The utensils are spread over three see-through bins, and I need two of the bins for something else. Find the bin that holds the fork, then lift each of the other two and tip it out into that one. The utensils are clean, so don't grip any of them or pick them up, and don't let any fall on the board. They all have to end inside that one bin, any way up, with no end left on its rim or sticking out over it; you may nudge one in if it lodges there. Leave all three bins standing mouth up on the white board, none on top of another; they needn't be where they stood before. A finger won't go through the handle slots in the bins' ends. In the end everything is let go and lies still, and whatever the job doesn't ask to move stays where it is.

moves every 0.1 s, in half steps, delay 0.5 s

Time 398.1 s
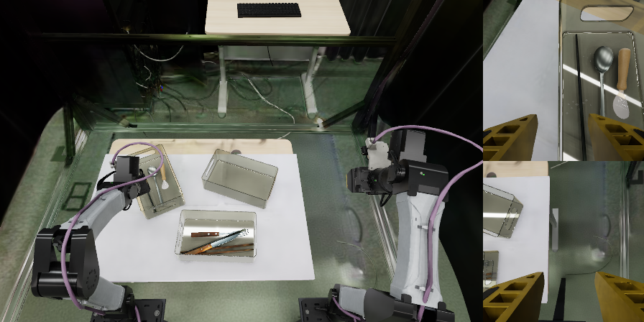C555 R586662346498587550600501502046 L410716370473580553589500545047

hold
hold
hold
hold
hold
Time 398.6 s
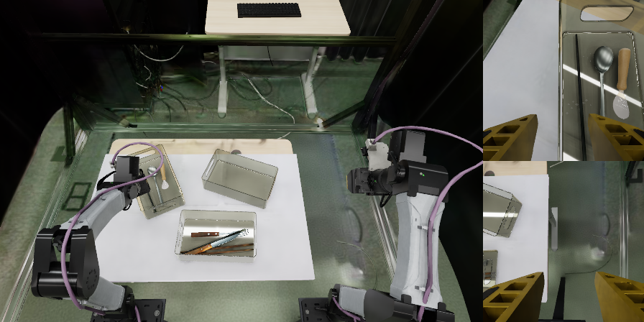C555 R586663346498587549600501502046 L410716370473580553589500545047

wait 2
L496510518504502499500
L492520537508504500500
L494520536508504500500
L494532534504502501500
L496534528502502500500
L494536527500502500500
L493534523
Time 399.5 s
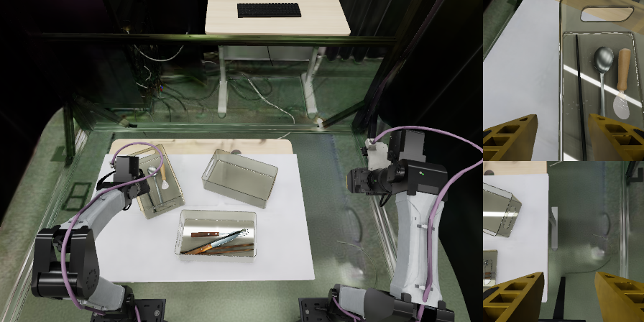C555 R586663346498588548600501502046 L410716371473580554589499545047

L495526521
L497520522502502498500
L497520520
L498522518500502498500
L498520518
